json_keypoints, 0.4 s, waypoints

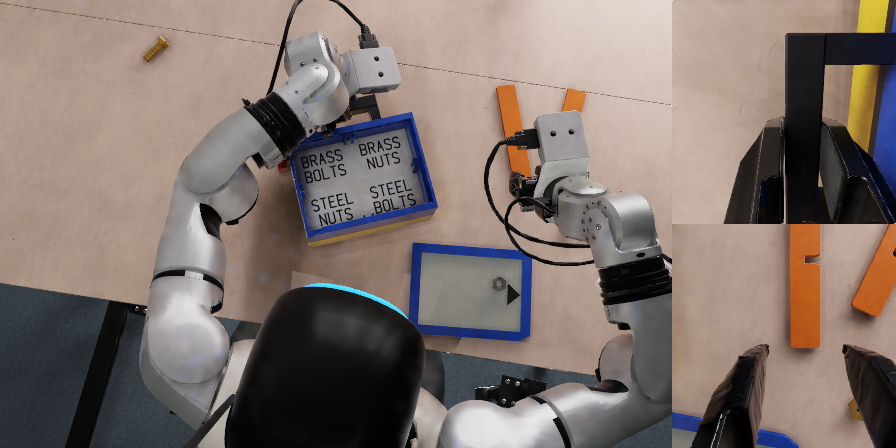R 337 -161 67, 41 20 -89, 41 -91 -1, 44. L 356 95 41, 8 -20 -98, -86 -51 4, 16. Camera 56 7 920, 17 6 -98, 30 -95 0
{"right": {"points": [287.4, -184.7, 173.7, 323.6, -132.2, 67.1, 349.7, -190.2, 66.5]}, "left": {"points": [346.4, 119.4, 158.1, 340.5, 86.2, 41.6, 371.3, 104.7, 40.3]}}

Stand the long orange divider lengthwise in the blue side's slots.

{"right": {"points": [287.2, -185.2, 173.7, 323.4, -132.9, 67.0, 349.8, -191.3, 66.6]}, "left": {"points": [348.9, 117.9, 157.5, 351.5, 89.8, 40.5, 368.8, 99.9, 40.1]}}
